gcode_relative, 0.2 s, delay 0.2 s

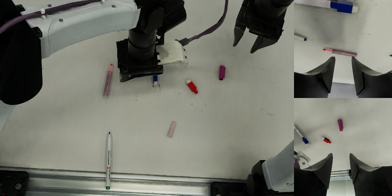R 319 -270 164, 23 3 -97, -29 -95 -10, 38. L 291 6 58, 5 6 -100, -98 -17 -6, 40. Camera -99 -65 704, 44 2 -90, 5 -100 1

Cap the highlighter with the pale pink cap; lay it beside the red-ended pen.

T1 G91 G1 X-0.1 Y-0.4 Z-0.2 A0.0 B0.0 C0.0 S38.0
T2 G91 G1 X1.0 Y11.7 Z-3.7 A0.1 B0.8 C14.4 S39.6
